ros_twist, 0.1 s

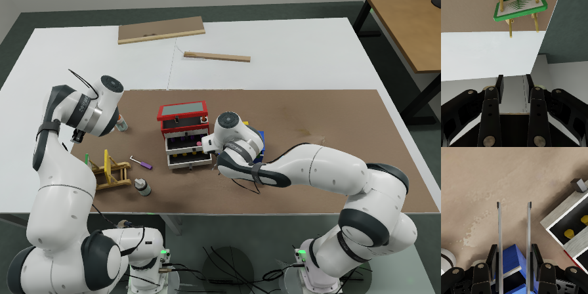R 363 45 165, 10 6 -99, 58 81 11, 44. L 367 605 359, -6 68 -73, -100 -1 7, 34. Camera -143 49 1130, 51 0 -86, 0 -100 -1

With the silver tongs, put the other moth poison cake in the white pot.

right_twist: {linear: {x: 0.135, y: 0.128, z: 0.088}, angular: {x: -0.47, y: -0.90, z: 0.31}}
right_gripper: {position: 0.044}
left_twist: {linear: {x: 0.000, y: 0.000, z: 0.000}, angular: {x: 0.00, y: 0.00, z: 0.00}}
left_gripper: {position: 0.034}
